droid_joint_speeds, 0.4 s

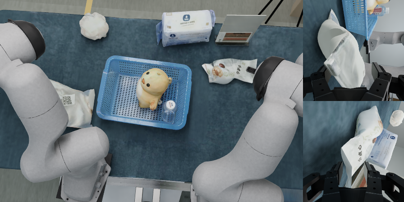R joints -7 39 -25 -124 85 98 49, 505 -329 46, 38 82 -42, -8 49 87, 36. L joints 32 36 27 -113 -25 73 46, 236 486 132, -25 -91 -34, -9 -33 94, 65. Camera -67 -15 1288, 28 5 -96, 20 -98 0

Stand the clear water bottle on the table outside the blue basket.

[-0.01, 0.00, -0.01, 0.00, -0.01, -0.01, 0.00, 0.58, 0.00, 0.01, 0.00, 0.02, 0.00, -0.01, 0.00, 0.23]
